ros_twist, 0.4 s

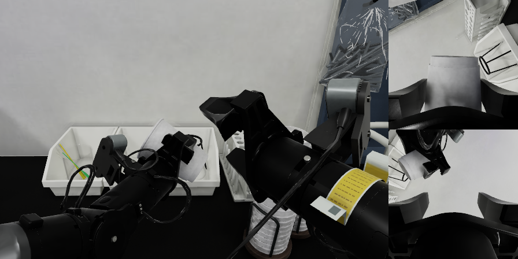R 376 -65 344, 87 50 -3, -21 43 88, 85. L 503 -7 233, 89 -44 -9, 12 42 -90, 73. Camera 96 -13 488, 90 -4 -44, -4 -100 2

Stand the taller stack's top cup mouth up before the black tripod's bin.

right_twist: {linear: {x: -0.010, y: -0.067, z: -0.002}, angular: {x: -0.70, y: -0.14, z: 0.01}}
right_gripper: {position: 0.086}
left_twist: {linear: {x: 0.058, y: -0.016, z: -0.107}, angular: {x: 0.66, y: -0.19, z: -0.14}}
left_gripper: {position: 0.071}
